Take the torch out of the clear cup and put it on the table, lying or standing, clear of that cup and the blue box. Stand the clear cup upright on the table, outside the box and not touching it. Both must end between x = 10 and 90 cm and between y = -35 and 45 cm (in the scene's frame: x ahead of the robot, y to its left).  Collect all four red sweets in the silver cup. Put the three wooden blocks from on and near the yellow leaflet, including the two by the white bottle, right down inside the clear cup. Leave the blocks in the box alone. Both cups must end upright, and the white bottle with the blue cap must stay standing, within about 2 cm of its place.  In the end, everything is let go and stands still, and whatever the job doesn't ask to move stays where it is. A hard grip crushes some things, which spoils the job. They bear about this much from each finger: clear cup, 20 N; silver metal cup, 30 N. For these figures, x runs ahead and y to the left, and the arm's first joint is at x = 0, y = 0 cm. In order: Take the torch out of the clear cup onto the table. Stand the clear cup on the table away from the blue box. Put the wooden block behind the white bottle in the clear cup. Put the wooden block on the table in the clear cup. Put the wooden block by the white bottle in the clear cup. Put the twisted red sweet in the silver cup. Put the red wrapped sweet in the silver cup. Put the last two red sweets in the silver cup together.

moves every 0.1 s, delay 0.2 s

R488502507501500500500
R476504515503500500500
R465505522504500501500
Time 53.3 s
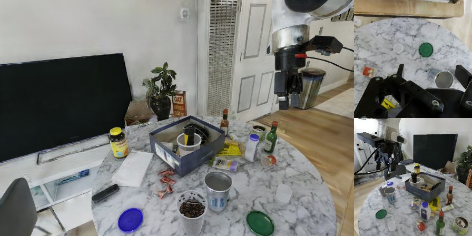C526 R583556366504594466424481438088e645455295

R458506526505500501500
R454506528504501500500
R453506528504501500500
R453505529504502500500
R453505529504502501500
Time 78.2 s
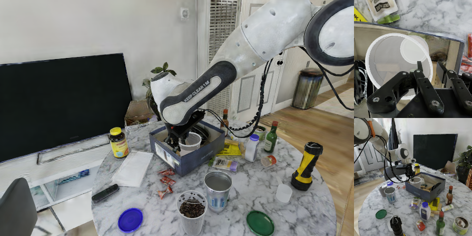C526 R502618411519597513427523436029e579502341

R502500500501500501491
R503499500
R502497499
R502496498
R501497498
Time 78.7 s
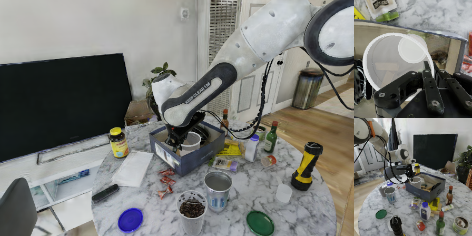C526 R501620411517597514427522436008e579502341

R501497499
hold
hold
R501500501502500497500
R502501502505500494500
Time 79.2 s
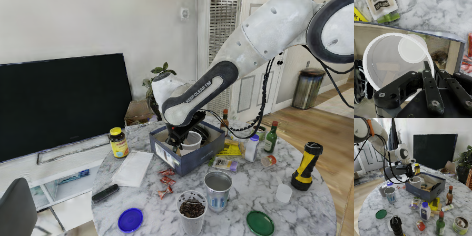C526 R502618411517597515427523436008e579501340

R503502503507500492500
R505503504508500490500
R505502505508500490500
R505502507507500491500
R504499509506500491500
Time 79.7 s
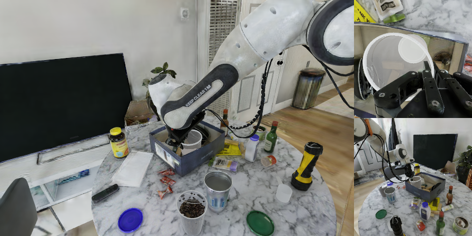C526 R503618411523595521429531437008e577500338

R503496510505501492500
R502490510505501493500
R501486510504501494500
R500468508503500495500
R499450505501500496500
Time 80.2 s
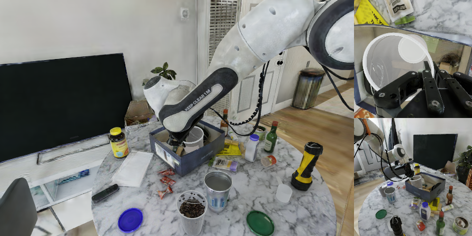C526 R506615413530591527431540440008e576500335

R499434503
R500425501
R506431497
R511441493498499498500
R522463484497499499500
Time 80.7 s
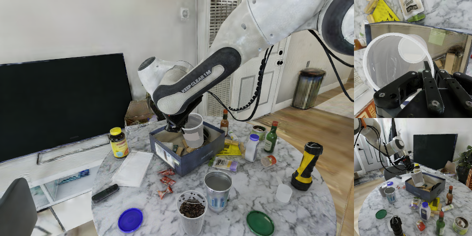C526 R505596415532590529431543442008e578494333

R532481476496498499500
R540494470495498499500
R542499467495498501500
R543499467495498502500
R543497466496498503500
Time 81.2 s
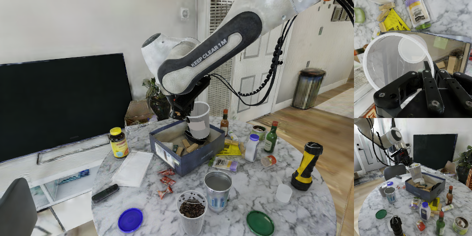C526 R512583410532591528431542441008e586482328

R542495466496499504500
R542494466496499504500
R542494467496499504500
R541494467497499504500
R540495468497500504500
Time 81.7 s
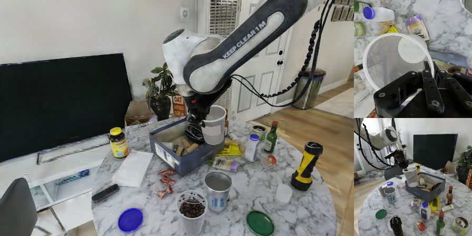C526 R527583398529593524431538439008e598470322

R539494469497500504500
R539494470497500504500
R538493471498499504500
R538495472497499505500
R537496472496499506500
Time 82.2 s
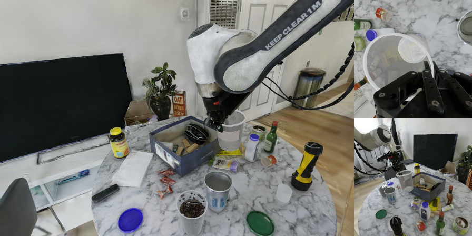C526 R541582387526594521429533438008e612462315

R537501473496500506500
R536506473496500506500
R532509475496499505500
R527509478497499504500
R521507483498499504500
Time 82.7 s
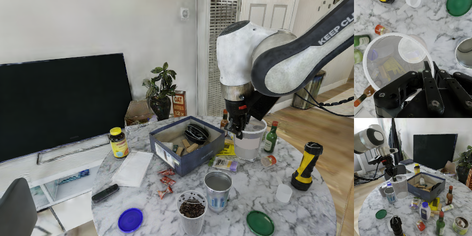C526 R555584376522596517428528437008e625457309

R512503491499500503500
R509501494499500503500
R507500497
R506500498
R505500499
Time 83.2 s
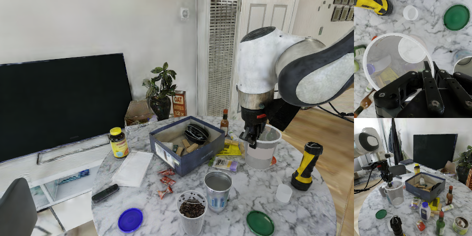C526 R563588368519597515427525436008e633456305

R504499500499500502500
R503499501
R503498501
R503498501
R501497503
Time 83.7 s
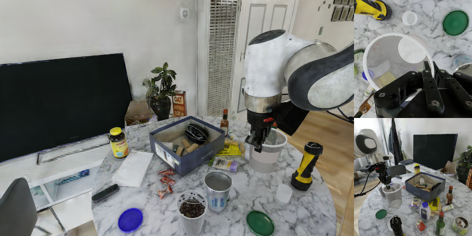C526 R566590365518597514427523436008e635455304

R498496505
R497495506
R496495507
R496495507
R495495508
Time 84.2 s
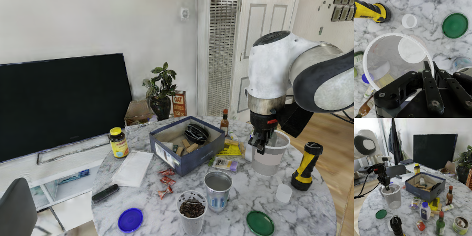C526 R568590364518597514427523436008e637455303

R496495507
R496496505
R496497503
R497499501
R498500500
hold
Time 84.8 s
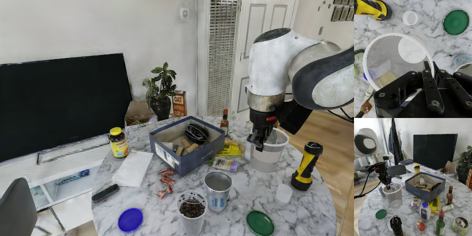C526 R567589366517598515426522436008e637455303

hold
hold
hold
hold
hold
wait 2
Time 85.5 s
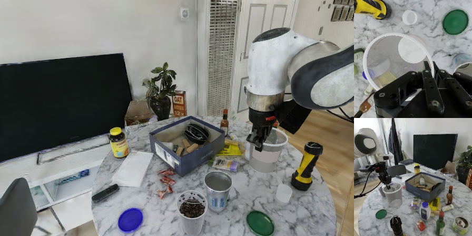C526 R567589366517598514427522435008e636455303

hold
hold
hold
hold
R499513500500500501500
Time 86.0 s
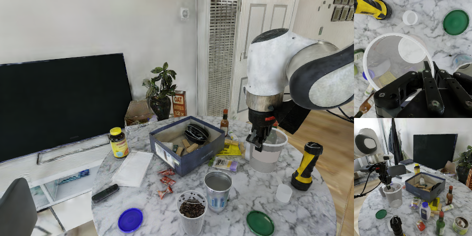C526 R567589366517597514427522435008e635455304

R497526501499500502500
R496539502499500503500
R495548503498500503500
R496552503499500503500
R496552503
R497550503
R498549503
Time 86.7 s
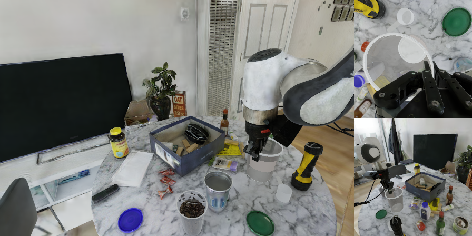C526 R566602366516598512427520434008e626457309

R498541504
R498535505
R500525503
R503518501502501502500
R503510501502501502500
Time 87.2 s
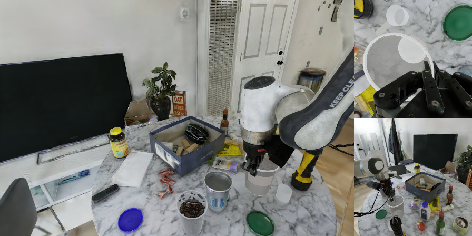C526 R566617366516598510427519434008e614461317

R501505502502501503500
R500502502503500503500
R499501502503500503500
R500501501502500503517
R500501501502500503517
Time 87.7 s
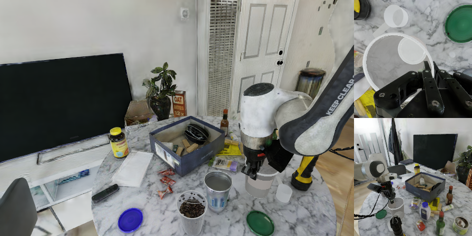C526 R567621366517598510427519435008e611463319

R501501500501500502514
R502501498
R501500498
hold
hold
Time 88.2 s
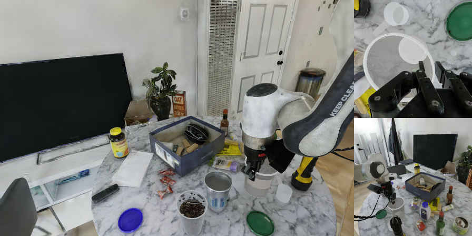C526 R567621366515598512427519435025e611463319

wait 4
R497478497
R494457495
R496445500
R499440505
R505449516498502500500
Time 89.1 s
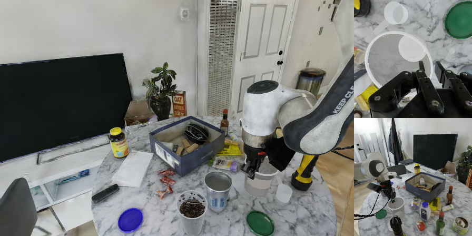C526 R566617366514598513426519435025e614461318

R509461525497505500500
R513476534496508500509
R514486541495510500509
R513493543494511500506
R511497544494511499500
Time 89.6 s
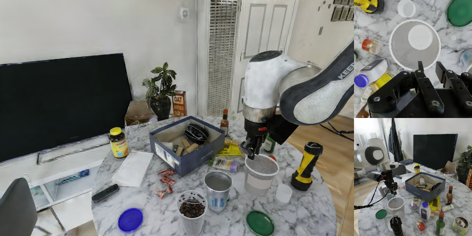C526 R567601374512598513422518440031e626457311

R509501545494511499500
R508504546493512499500
R507505546493512500500
R507506546493513500500
R507506546493513500500
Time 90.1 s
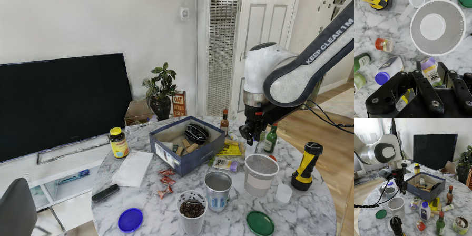C526 R572598390511599507413513453034e624458316

R506505546493513501500
R505505546492512501500
R505505546492512501500
R505506546492513501500
R504508546492513502500
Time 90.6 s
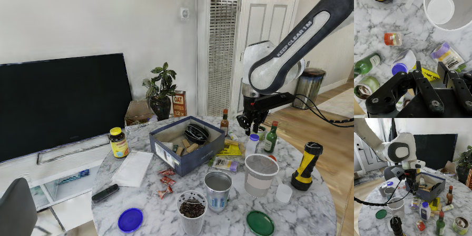C526 R577598407510600501405509470034e619462324

R503512546492513502500
R503515545492513502500
R502520545492513503500
R501523544492513503500
R501528542492513503500
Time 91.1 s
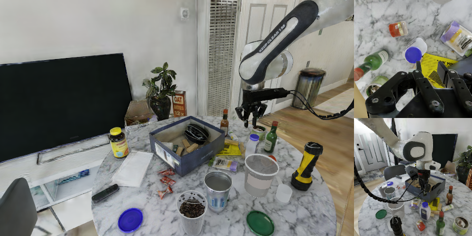C526 R582600423507600495401506488034e614468334

R500531541492513503500
R499532537492512504500
R497531532493511504500
R495527526493509504500
R492520517494506503500
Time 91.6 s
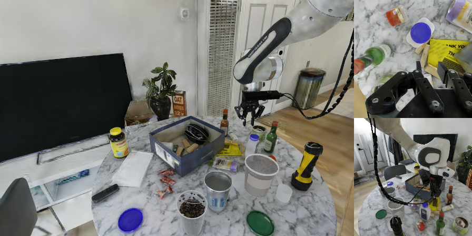C526 R586608437503599489400504505034e609478346

R490516513495506503500
R489514511495506504500
R490513509495506504500
R492512509495505504500
R493512508495505504500
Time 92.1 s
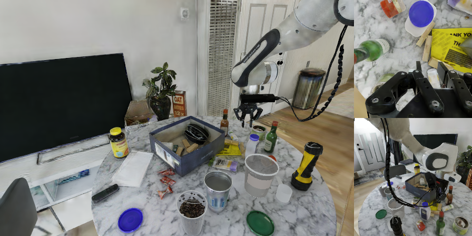C526 R587613444502599487401503513034e607485352

R492512507495504504500
R491512506495504504500
R491512506495504504500
R490510503495503504500
R490508501495503504500
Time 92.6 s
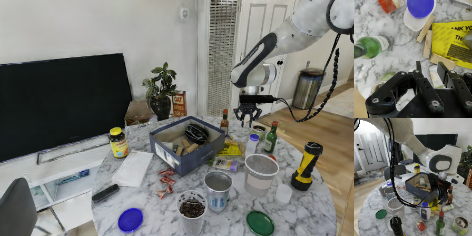C526 R588616447501599487401503517034e607488355

R490507500495502504500
R490506499495502504500
R490505498496502504500
R490505498496502504500
R493505499497501504500
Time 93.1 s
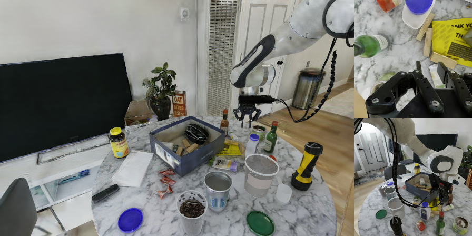C526 R588617448500599485402503518034e607490357

R496504500498500502500
R498502500
hold
hold
hold
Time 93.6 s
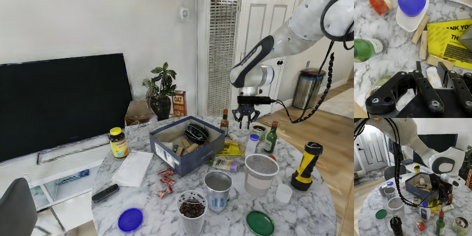C526 R586618448497598483402501520034e608491358

hold
hold
hold
hold
hold
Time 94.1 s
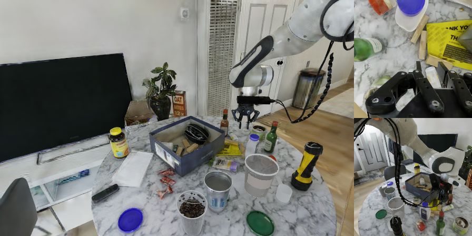C526 R586618448497598483402500519034e608492358

hold
R500510497496502501523
R499521495492503502523
R498532494489503502520
R497539497488503502510
R496543498491503502500
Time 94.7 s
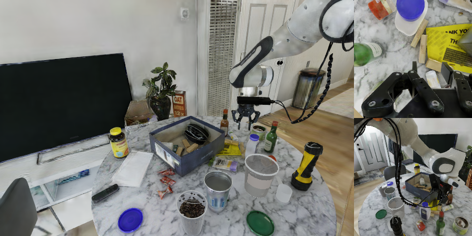C526 R585620446495597478402500521052e608493359

R495544499495502501500
R495543497
R494540496
R494536498
R495534500
